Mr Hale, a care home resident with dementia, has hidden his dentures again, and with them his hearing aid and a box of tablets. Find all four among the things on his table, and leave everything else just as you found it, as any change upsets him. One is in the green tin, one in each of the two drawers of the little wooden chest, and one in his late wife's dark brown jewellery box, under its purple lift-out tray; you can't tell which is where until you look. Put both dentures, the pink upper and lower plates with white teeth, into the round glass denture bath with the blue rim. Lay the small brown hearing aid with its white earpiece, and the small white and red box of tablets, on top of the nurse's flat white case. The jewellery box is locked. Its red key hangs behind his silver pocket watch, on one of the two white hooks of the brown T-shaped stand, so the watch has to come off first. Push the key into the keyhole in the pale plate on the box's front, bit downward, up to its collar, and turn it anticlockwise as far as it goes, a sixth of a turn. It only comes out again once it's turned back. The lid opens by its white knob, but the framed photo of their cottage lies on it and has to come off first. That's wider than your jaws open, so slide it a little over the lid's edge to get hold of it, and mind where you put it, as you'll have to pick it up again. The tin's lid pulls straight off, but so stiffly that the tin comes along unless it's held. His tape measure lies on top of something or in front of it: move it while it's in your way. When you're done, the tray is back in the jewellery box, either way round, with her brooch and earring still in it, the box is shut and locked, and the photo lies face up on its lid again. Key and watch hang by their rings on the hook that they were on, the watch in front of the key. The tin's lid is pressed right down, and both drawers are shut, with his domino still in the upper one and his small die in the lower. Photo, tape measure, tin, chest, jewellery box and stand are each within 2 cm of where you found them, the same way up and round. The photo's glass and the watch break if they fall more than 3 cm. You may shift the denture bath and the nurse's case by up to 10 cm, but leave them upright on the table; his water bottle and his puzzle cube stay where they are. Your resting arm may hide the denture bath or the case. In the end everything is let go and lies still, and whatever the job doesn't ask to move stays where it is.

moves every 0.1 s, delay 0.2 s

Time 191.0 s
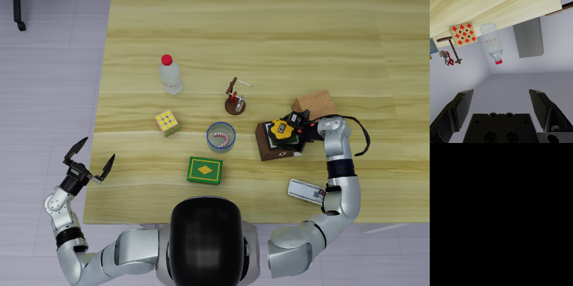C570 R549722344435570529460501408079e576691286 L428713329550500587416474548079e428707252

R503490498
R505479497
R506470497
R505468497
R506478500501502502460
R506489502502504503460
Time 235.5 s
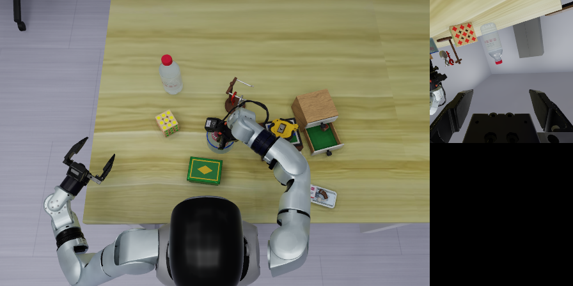C570 R507736343466594508478500403010e546685307 L428714329550500587416474548079e428707252

hold
hold
hold
R500500500500500500514
R500500500500500500509
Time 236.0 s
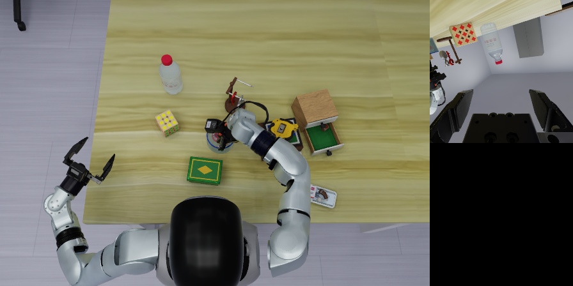C570 R507737342466594507478500402010e546686306 L428714329550500587416474548079e428707252

R500500500500500500506
hold
hold
hold
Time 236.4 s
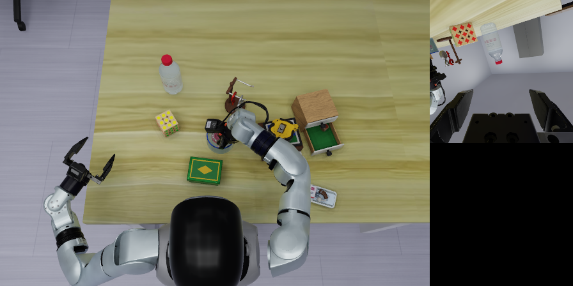C570 R507737342466594507478500402019e547685307 L428714329550500587416474548079e428707252

R501491500
R501482500
R500476500
R499475498
R496480499499501504482
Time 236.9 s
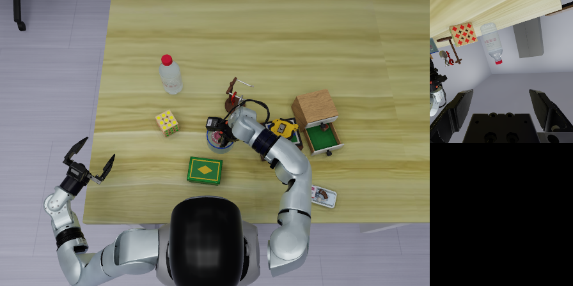C570 R508733343468594509478501403019e547683307 L428714329550500587416474548079e428707252

R493485500500502507482
R490483504500504513494
R489478507500507518500
R493472511500510523500
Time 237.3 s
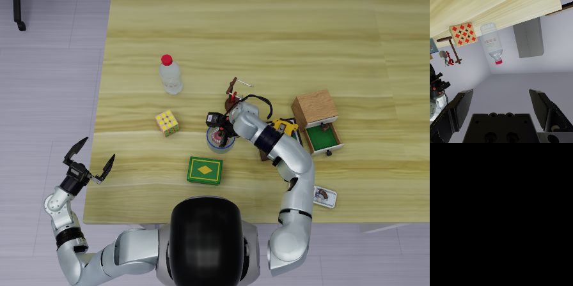C570 R507727343462592510475500403000e549681307 L428714329550500587416474548079e428707252

R497468514500512526500
R508466517501514527500
R516466517501515527500
R529468517501517524500
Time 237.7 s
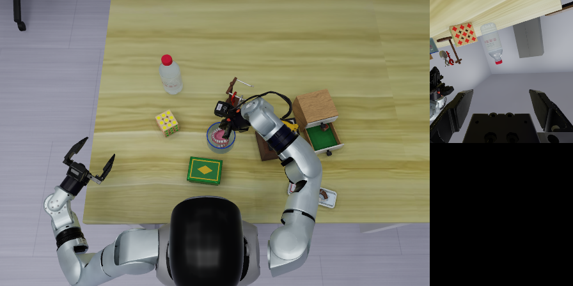C570 R508718348442579518461492408000e556683304 L428714329550500587416474548079e428707252

R536469516501518523500
R549474513502519520500
R557478510503519518500
R565482505504520513500
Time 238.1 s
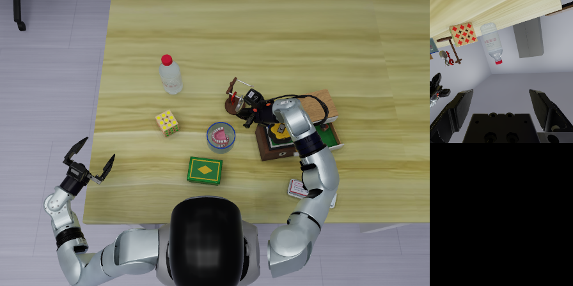C570 R521711353431565533445483418000e565685299 L428714329550500587416474548079e428707252

R567485500505520510500
R568491494505519506500
R566494491505518503500
R561499488505517499500
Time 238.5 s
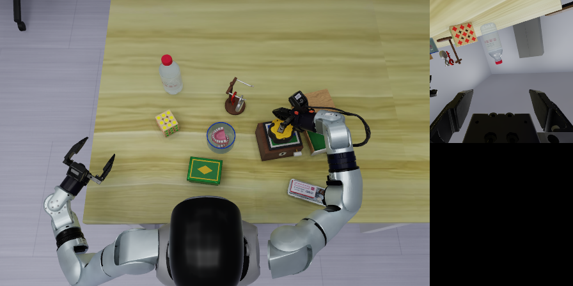C570 R550709352438556555425477438000e577686286 L428714329550500587416474548079e428707252

R556502487504516496500
R550508486504514494500
R548511486503513492500
R544519485503513491500
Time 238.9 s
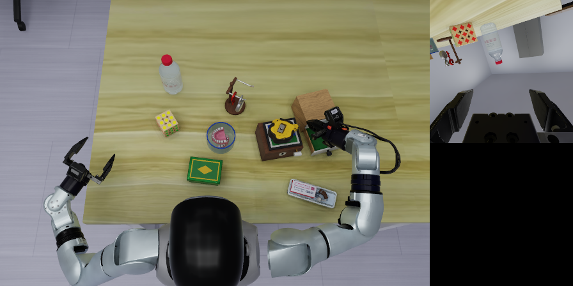C570 R572714346454558567413482455000e583687274 L428714329550500587416474548079e428707252

R542522486503513491500e504510478
R536527486503512492500e501514479
R535528488503512491500
R529527488503511492500
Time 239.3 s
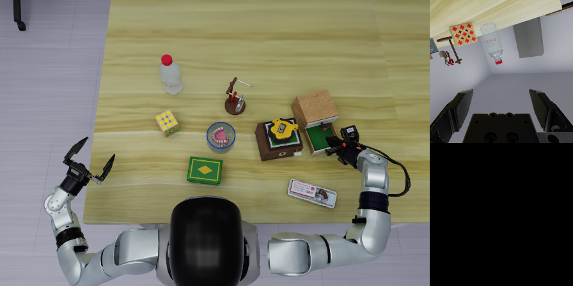C570 R584723339468563571406489468000e585688266 L428714329550500587416474548079e428707252

R523526489502510494500
R516517492502507496500
R512510494502505497500
R506510503501503498500
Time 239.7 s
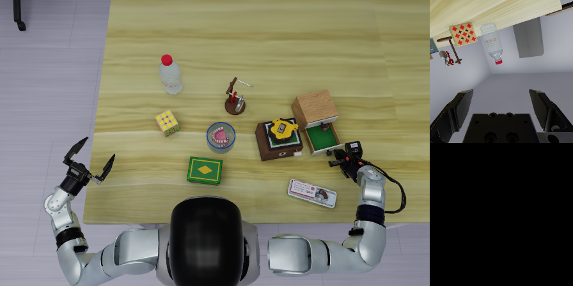C570 R593735334483564575402497480000e584694262 L428714329550500587416474548079e428707252

R500513511
R497510519
R496508520
R496505522
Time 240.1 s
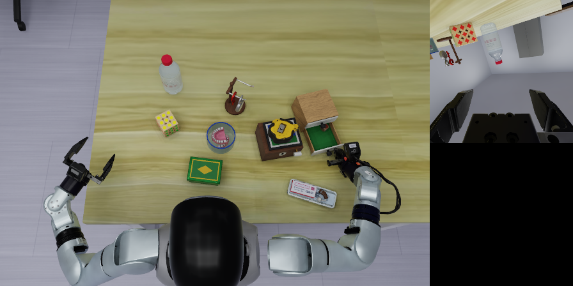C570 R593737337485562577402498482000e582696264 L428714329550500587416474548079e428707252

R495505522
R496505520
R496505519
R497505517
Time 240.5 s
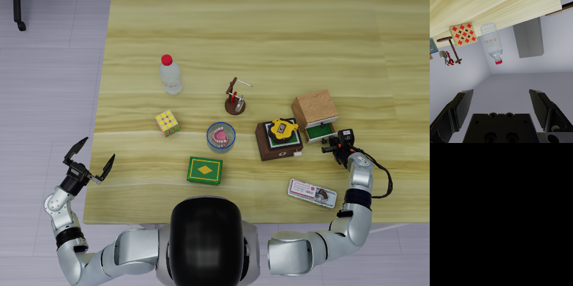C570 R591738348486562577401499483000e579698274 L428714329550500587416474548079e428707252

R497505515
R498504512
R499503510
R500502505
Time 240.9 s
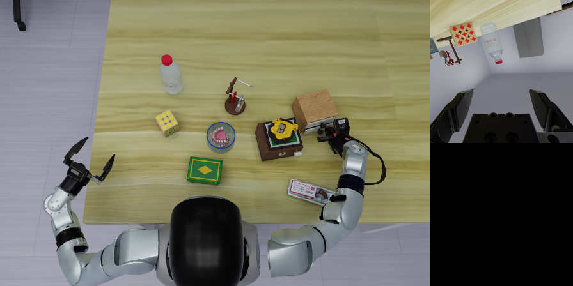C570 R589738355487563577401499484000e576697282 L428714329550500587416474548079e428707252

R500502501
hold
hold
hold
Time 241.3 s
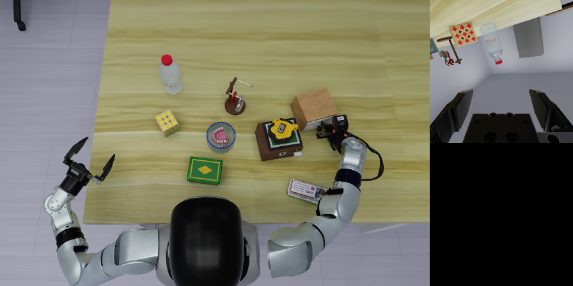C570 R589739357487564576401499484000e575697284 L428714329550500587416474548079e428707252

R501498492
R504495484
R504492480
R504487482
R504486488503501502540
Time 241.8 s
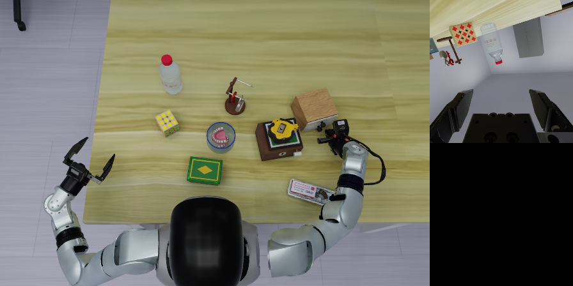C570 R590740351487565575402500483000e577697280 L428714329550500587416474548079e428707252

R504486493503502502540
R506481493505503503540
R509477488506504504540
R505468489510503505537
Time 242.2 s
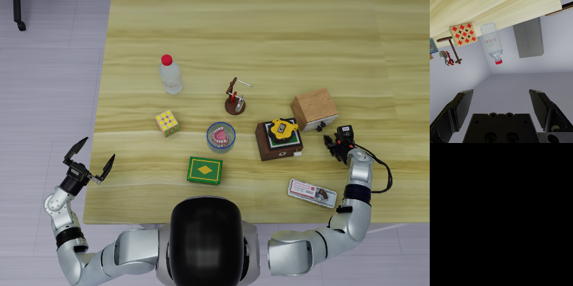C570 R591737347487564576401499483037e580697273 L428714329550500587416474548079e428707252

R499462492514502507522
R497458495516501506508
R499454497518500504500
R500457498515499500500
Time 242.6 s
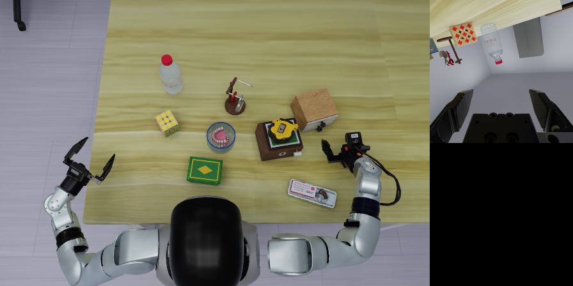C570 R592728342486554583401495486079e583695264 L428714329550500587416474548079e428707252

R500462497512498498500
R500471498508498497500
R500479498505499498500
R501487500
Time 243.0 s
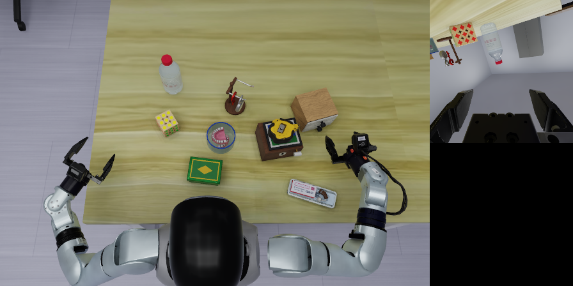C570 R591717340484543589401499483079e584694259 L428714329550500587416474548079e428707252

R502492500
R503495500
R503495499
R503495499
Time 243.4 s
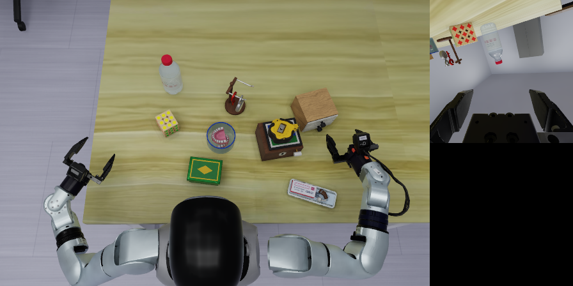C570 R591715340484542589402500482079e584693258 L428714329550500587416474548079e428707252

R502497500
R501498500
hold
hold
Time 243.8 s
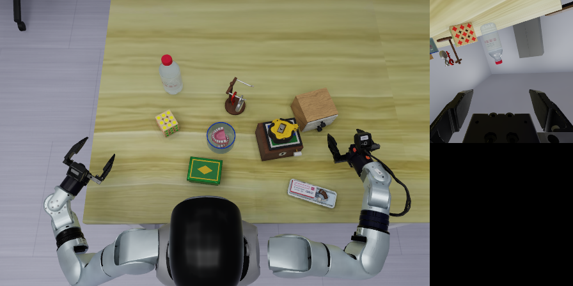C570 R591714340484541590402500483079e584692258 L428714329550500587416474548079e428707252

hold
hold
hold
hold
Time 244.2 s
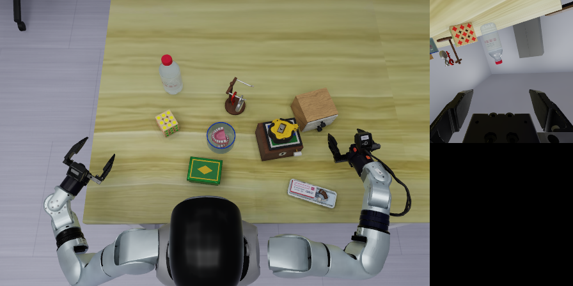C570 R592713340484541590401500483079e584692258 L428714329550500587416474548079e428707252

hold
hold
hold
hold
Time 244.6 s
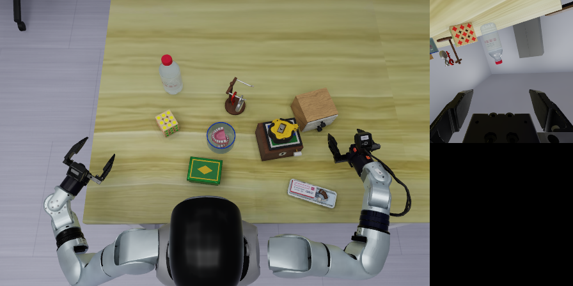C570 R592714340484541590401500483079e584692258 L428714329550500587416474548079e428707252

hold
hold
hold
hold
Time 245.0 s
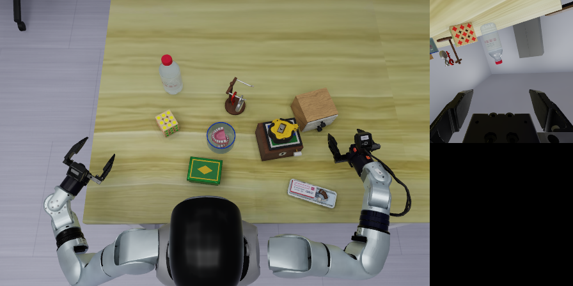C570 R592714340484541590401500483079e584692258 L428714329550500587416474548079e428707252

hold
hold
hold
hold
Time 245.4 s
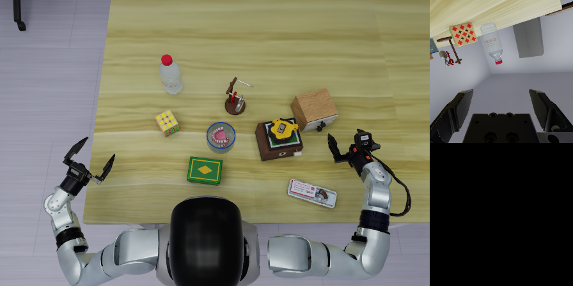C570 R592714340484541590401500483079e584692258 L428714329550500587416474548079e428707252

done
